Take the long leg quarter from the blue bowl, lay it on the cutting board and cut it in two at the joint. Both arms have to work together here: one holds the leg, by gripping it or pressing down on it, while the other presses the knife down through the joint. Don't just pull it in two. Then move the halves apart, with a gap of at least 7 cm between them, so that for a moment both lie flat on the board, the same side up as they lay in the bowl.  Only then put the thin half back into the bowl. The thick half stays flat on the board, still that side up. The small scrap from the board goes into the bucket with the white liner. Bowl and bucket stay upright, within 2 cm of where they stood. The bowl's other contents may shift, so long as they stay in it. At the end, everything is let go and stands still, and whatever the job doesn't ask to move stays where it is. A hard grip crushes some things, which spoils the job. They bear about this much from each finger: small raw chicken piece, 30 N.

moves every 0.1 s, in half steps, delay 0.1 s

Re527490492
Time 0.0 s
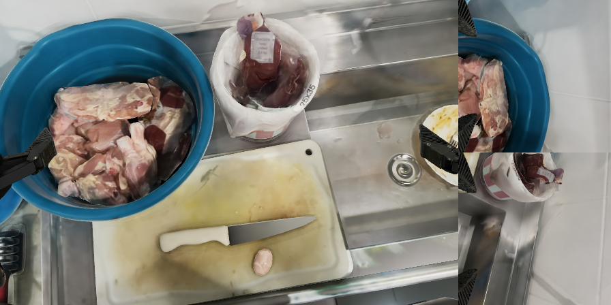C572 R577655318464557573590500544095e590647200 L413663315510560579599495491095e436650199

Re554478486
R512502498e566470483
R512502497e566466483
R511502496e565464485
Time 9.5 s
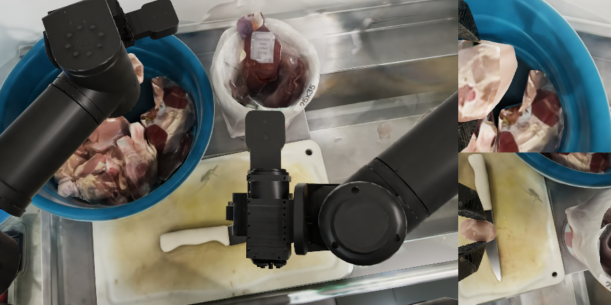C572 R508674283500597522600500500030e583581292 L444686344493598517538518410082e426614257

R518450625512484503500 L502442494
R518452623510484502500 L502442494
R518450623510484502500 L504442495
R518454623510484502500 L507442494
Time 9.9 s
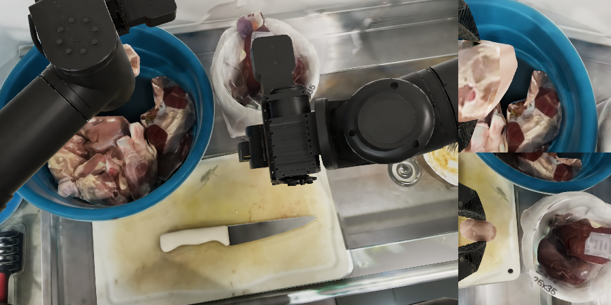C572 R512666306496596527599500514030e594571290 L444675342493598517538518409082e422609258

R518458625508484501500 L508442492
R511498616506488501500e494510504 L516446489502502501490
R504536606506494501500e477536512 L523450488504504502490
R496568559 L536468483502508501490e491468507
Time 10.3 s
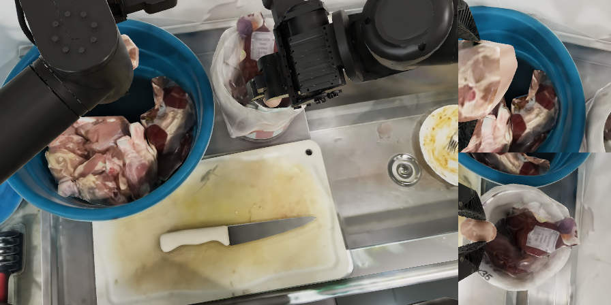C572 R515662330492595531597500525030e596568289 L447664340493598517538519409082e419604259

R494570530 L544484480502510501490e496472509
R497554507 L535490485501508503490
R499538502 L527496488502506501490
R497518501 L515498496
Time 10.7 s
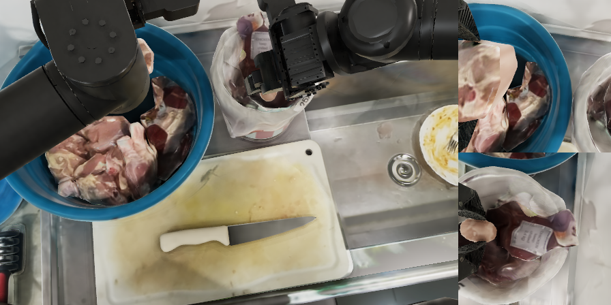C572 R514674337491595531597500525030e591574291 L454661336493598518533519408082e419600260

R498506499 L509498500
L502500501
hold
hold
R497500501501500498514 L509500500
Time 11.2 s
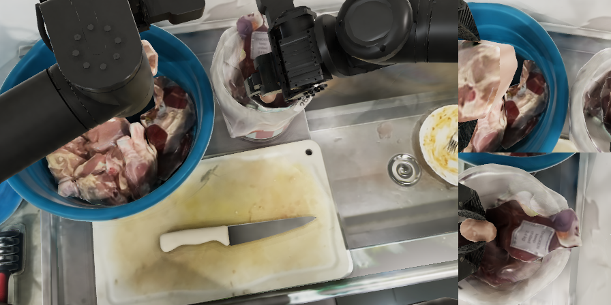C572 R514675337492595531597500525030e591575291 L455661335493598519532520407082e419600260

R497500501501500498513 L513500495500504500490
R499500502500500500510 L522498490498506499490
L524498489500506500490
R502472494 L532496488500508500490
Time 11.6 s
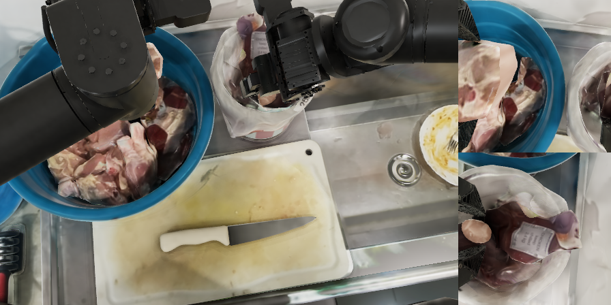C572 R513675337492595531597500526041e591574291 L457661334494598518530519407082e419600260

R503446488 L538496484500508500490e508480512
R513418486502494501540 L545494482500510500490e510476513
R523406482504490502540 L547488481501512503490
R554442482504480502540e575486467 L554490476501512503490
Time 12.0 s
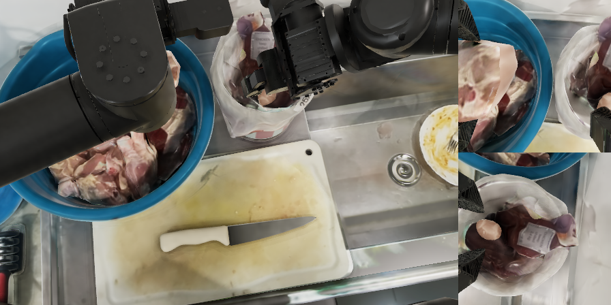C572 R516665333492595530596500528060e596571289 L465660330495598518525519405082e421598262

R575484482503470503526e587506459 L559492473500514500490
R589516475500470504514 L566492470500516500490
R589518475501468503507 L568492468500516500490
R591518476502468501500 L577492464499518502490
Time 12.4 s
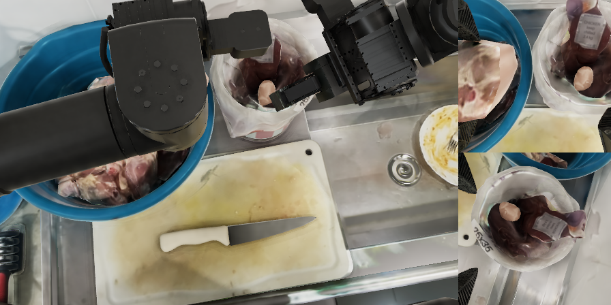C572 R530662328483594529587501550094e611569281 L477659324496598519516519403082e425596265

R590516478502470501500 L579490462501518503490
R590518474500470500500 L587488459502520501490
R589518475502470501500 L591490456500522500490
R589516475501468503500e561526429 L596490454500522500490e562512518
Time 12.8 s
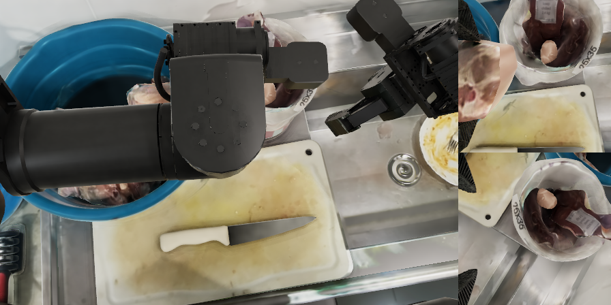C572 R547666323475594525572500570095e624571270 L494657316498598519503519402082e434594269

R590518474499468502500e559526423 L599490452499522502490
R586520472501470503500 L601498448497522501490
R588522468501470503500 L600496450497522501490
R568518473499478502500 L592516453499520502490
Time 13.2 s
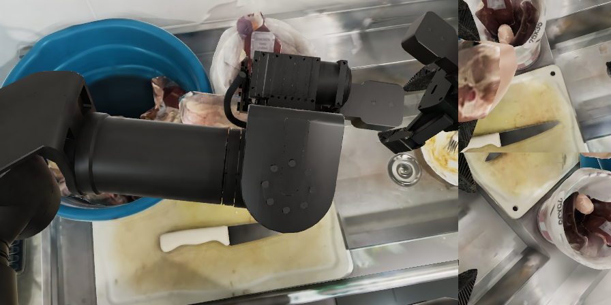C572 R565669319468593519551499586095e635575256 L514655306500598518486518403082e447597272

R549514478498486499500 L586536457502520501490
R522506490500492500500 L554576465499514502490
R509504495 L527604477497506503490
L502620481492500503490
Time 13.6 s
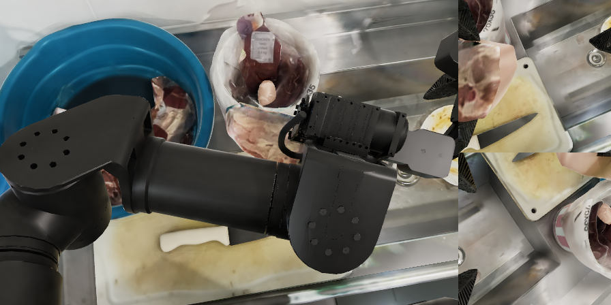C572 R573672316467593516542499591095e640577247 L528664300504598521474521406082e456606269

L492620488495498502490
L485616495
L482618492e490560458
L490600493e496548463
